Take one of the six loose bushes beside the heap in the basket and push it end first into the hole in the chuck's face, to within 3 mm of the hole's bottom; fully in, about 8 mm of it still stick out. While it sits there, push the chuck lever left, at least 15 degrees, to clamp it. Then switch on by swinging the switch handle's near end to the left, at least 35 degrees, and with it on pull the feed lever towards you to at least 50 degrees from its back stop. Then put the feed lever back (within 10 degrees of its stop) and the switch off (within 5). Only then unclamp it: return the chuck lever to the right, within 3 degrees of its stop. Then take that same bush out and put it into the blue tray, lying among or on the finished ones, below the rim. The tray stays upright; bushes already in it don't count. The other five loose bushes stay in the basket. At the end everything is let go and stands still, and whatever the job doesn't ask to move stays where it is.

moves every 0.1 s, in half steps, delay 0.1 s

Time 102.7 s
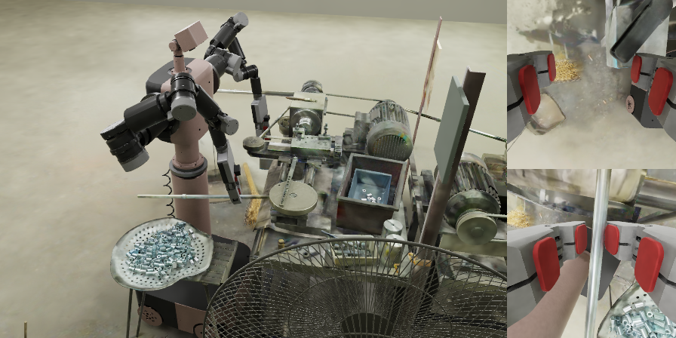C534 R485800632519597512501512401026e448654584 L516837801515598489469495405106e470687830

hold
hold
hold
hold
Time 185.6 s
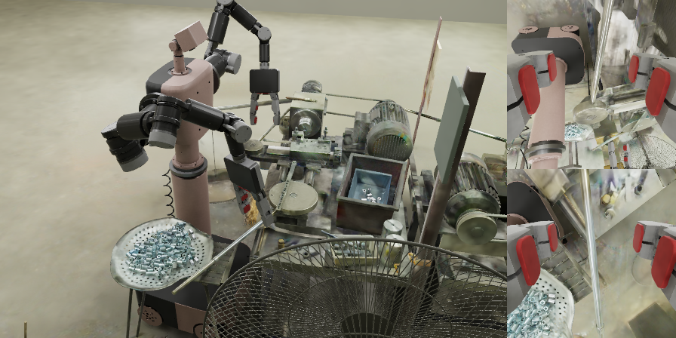C534 R505785585522598502565487426106e442655549 L515782760501591458591482464106e469647804

L501506519510498503500e513486476
L498502505e503494490
hold
hold
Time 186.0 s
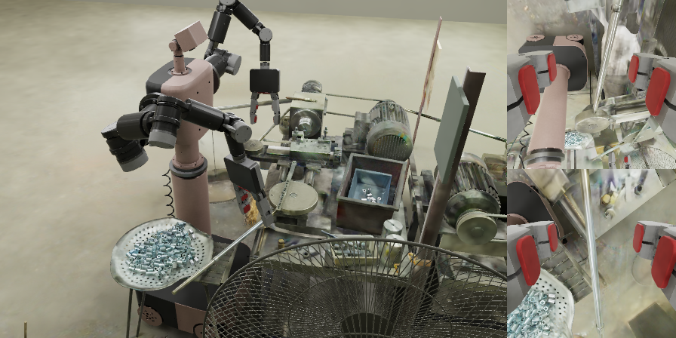C534 R505785585522598502565487426106e442655549 L515783763500593463592486464106e472644799

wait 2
L500512500
L500524500
L496528501
L496520501
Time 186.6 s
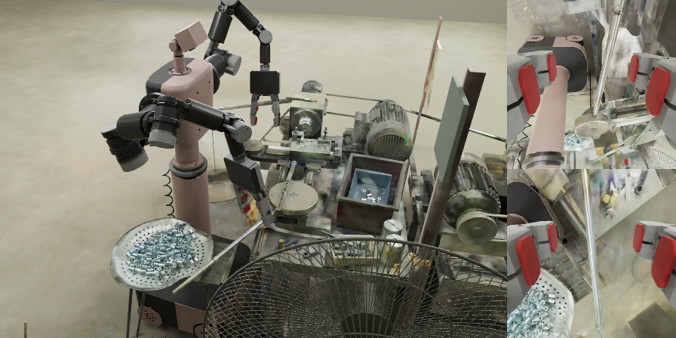C534 R505785585522598502565487426106e442655549 L515786764500593464592486464106e474645800

L497520499
L497526499
L497526499
L496526501
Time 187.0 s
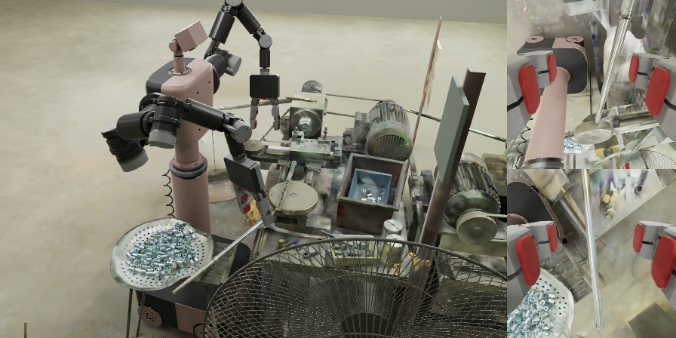C534 R505785585522598502565487426106e442655549 L515792764500593464592486465106e478646801

L496528501
L497516499
L487508500
L478510504
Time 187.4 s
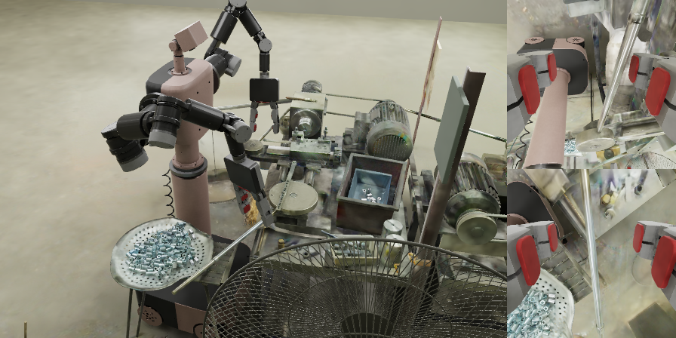C534 R505785585522598502565487426106e442655549 L514796764500593464592486464106e481648802

L482508504
L490502502
L490500502e501492491
L490500502e500492489
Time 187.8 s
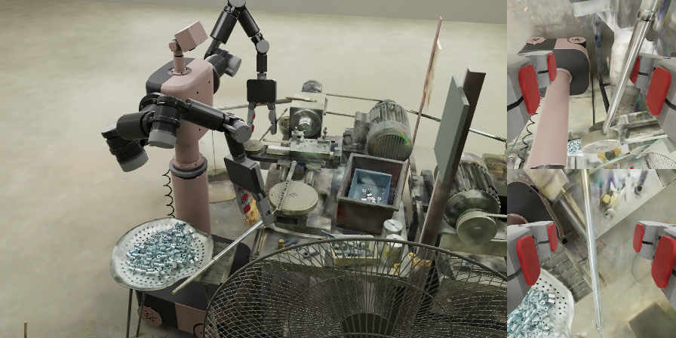C534 R505785585522598502565487426106e442655549 L511797764500593464592486464106e480648803

L491500503
L492500503
L492500501
L490500502
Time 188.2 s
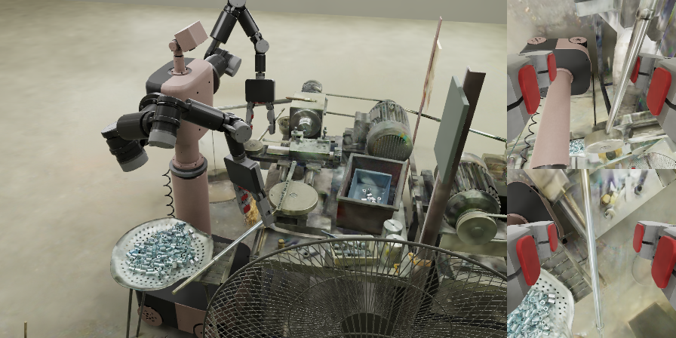C534 R505785585522598502565487426106e442655549 L509797765500593464592486464106e480647802

L490500502
L504490499
L516482496
L514486497e505490483
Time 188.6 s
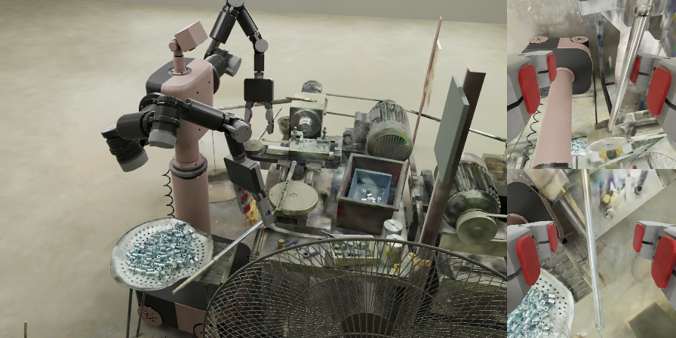C534 R505785585522598502565487426106e442655549 L508796765500593464592487464106e478646801

L506484500e496488482
L501476502
L503472501
L504472501
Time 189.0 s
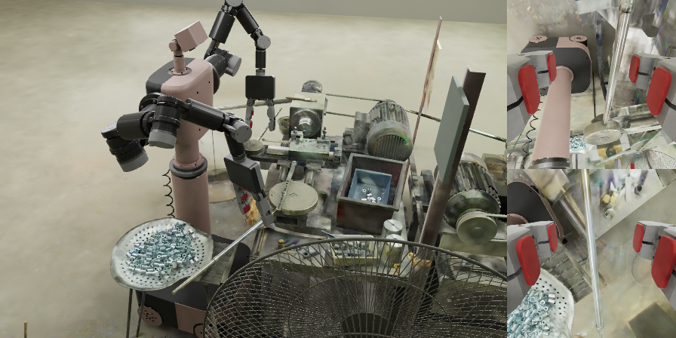C534 R505785585522598502565487426106e442655549 L509792765499593464592486464106e477644799

L504474501
L504474501
L504472499
L504472499
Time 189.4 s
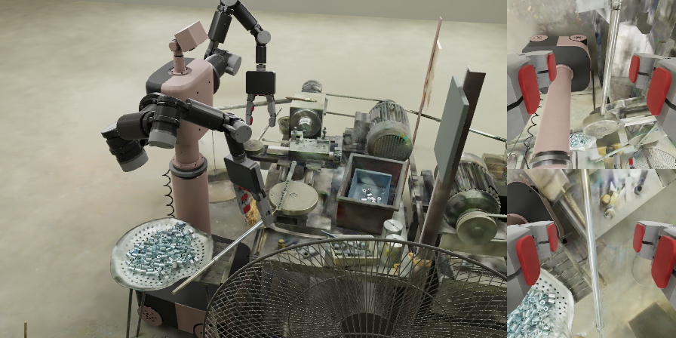C534 R505785585522598502565487426106e442655549 L509786764500593464592486464106e472642797

L504474501
L503476501
L503488501e493492488
Le500494489
